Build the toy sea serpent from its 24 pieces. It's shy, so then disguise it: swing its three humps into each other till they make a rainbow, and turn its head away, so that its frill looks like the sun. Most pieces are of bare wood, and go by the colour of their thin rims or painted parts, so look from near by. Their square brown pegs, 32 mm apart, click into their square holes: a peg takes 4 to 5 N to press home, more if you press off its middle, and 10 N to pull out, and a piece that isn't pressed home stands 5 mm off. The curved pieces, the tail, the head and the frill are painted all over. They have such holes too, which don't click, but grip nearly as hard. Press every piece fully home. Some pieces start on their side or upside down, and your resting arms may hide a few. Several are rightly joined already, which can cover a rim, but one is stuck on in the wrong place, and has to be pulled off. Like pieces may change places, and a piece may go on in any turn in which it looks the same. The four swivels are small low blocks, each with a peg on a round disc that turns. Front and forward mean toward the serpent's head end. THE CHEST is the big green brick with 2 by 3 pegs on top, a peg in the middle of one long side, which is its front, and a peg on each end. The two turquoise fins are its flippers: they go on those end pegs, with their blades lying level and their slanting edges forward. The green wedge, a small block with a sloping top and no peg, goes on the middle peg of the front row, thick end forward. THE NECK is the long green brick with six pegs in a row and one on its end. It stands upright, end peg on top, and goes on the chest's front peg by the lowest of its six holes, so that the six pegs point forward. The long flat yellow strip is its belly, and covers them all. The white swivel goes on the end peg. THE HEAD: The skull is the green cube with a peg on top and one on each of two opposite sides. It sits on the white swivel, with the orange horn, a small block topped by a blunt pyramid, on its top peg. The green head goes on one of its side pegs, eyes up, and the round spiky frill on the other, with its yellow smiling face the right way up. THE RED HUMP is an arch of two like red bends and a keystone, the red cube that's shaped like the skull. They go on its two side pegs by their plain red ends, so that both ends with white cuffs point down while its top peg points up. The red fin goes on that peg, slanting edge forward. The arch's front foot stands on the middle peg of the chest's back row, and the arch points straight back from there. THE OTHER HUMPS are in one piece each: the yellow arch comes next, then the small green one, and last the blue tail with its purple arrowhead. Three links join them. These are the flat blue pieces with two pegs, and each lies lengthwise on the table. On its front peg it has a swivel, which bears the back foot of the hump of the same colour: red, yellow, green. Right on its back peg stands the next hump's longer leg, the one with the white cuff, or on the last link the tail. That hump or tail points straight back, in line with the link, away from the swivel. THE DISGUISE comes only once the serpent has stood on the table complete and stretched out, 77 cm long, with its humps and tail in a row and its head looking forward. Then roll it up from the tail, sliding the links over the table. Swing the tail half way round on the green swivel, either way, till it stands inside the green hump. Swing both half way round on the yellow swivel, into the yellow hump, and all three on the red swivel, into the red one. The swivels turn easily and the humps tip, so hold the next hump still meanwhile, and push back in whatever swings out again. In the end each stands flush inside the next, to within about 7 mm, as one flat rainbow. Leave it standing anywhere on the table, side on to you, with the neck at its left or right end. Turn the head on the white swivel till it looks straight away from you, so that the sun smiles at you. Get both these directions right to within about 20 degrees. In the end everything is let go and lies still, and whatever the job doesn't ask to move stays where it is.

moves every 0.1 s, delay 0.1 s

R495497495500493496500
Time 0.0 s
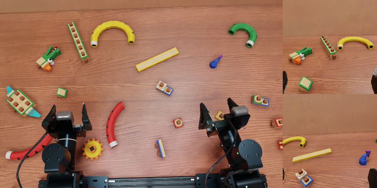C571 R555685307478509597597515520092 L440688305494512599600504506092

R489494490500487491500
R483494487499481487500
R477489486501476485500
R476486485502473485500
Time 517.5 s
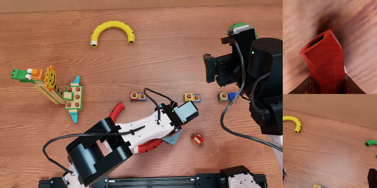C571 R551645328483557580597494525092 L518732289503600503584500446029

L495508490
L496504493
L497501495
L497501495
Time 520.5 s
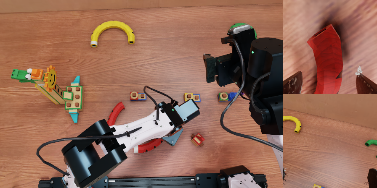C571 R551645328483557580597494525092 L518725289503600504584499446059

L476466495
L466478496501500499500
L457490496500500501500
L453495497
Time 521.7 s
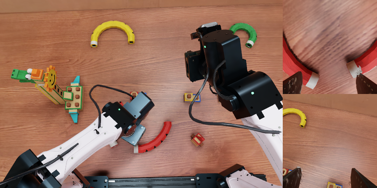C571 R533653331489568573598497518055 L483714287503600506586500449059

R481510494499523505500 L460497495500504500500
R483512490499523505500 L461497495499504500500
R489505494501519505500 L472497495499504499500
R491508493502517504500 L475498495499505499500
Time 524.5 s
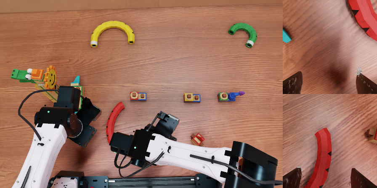C571 R516711283532586540585493448055 L448711287503600505584500446059

R503521495502504501500
R505521497
R504518498
R503513499
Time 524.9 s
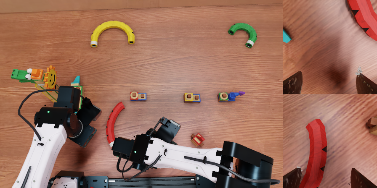C571 R517717282532586539583495445055 L448711287503600505584500446059

R499506500502500501500
R497500501
R494497502503500502500
R492495503503500504500
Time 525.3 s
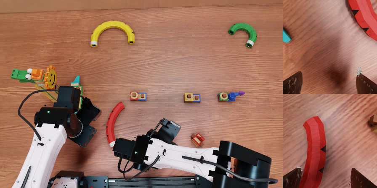C571 R517719282531587539583495444055 L448711286503600505584500446059

R490493503503500505500
R490492503503500504500
R490492503503500504500
R489493504504500505500
R489493504504500505500
R490492504504500504500
R490492503503500504500
R490492504504500505500
R489493504504499505500
R490492504504499504500
R491492503503500504500
R491492503503500504500
R490492504504500504500
R490492504504500505500
R490492504504500505500
R493494503503500503500
R498498501501500501500
R500500500500500500500
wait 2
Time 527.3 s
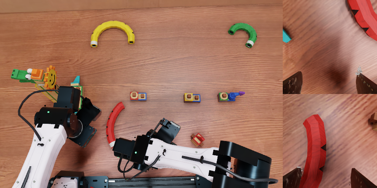C571 R517719281531587538583495444055 L448711286503600505584500446059

R499499501
R499499502
R499499502
R499499502
R499499502
R500499502
R500499502
R500499502
R499499502
R499499502
R500499502
R500499502
R502508506
R505517510502500499500
R507521513503499498500
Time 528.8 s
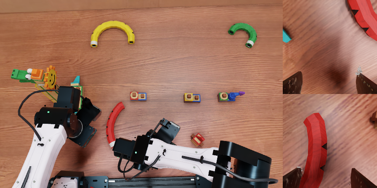C571 R516720282529588538583497444055 L448711286503600505584500446059

R508520516503499497500
R508518515502498497500
R510516512501498497500
R511514509501498496500
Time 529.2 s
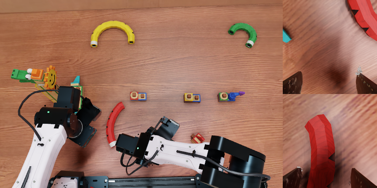C571 R517727286528587540582499443055 L448711286503600505584500446059

R510512507501498496500
R508510507501499497500
R508508506500499497500
R506506506
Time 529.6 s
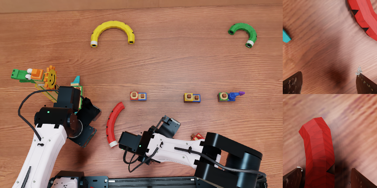C571 R518731288529587540583499444055 L448711286503600505584500446059

R505505506501499498500
R502502506501499499500
R500499505502499500500
R501498504
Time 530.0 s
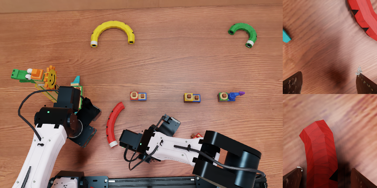C571 R518732289528587540583499444055 L448711286503600505584500446059

R501499504
R501499504
R502498504
R502499503
R502499503
R502499504
R502499503
R502499503
R502499503
R502499503
R502498503
R502499503
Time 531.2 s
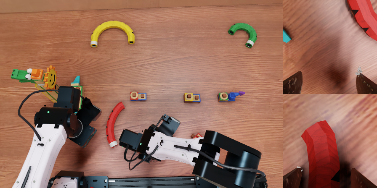C571 R518732289528587541583500444055 L448711286503600505584500446059

R502499502
R502499502
R502499502
R502500501
R501500501
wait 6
R502500500500500500460
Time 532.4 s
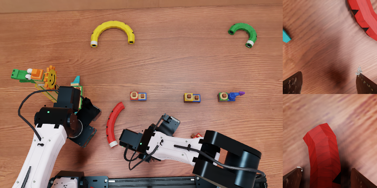C571 R518731290528587541583500444055 L448711286503600505584500446059

R501500500500500500460
R501499500500500500466
R501499500500500500472
R500499500500500500472
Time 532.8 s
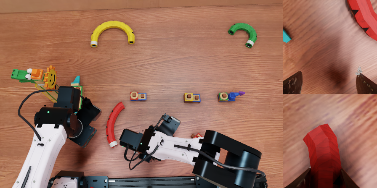C571 R518732290528587542583500444029 L448711286503600505584500446059

R500499500500500500472
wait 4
R495485502501500502490 L510498502501505500500
R490471504502500505490 L519497504501510499500
R483458507503500508490 L526495506501513498500
R476459510504500511490 L522495506501510498500
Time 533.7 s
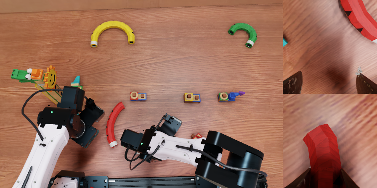C571 R520729289530586541583497444029 L450711286504600504580500441059

R486458509504500509490 L526493509502511497500
R503458506502500506490 L530489512503513496500
R510454505502500505490 L536487514504515496500
R502464506503499506490 L527490512504510496500
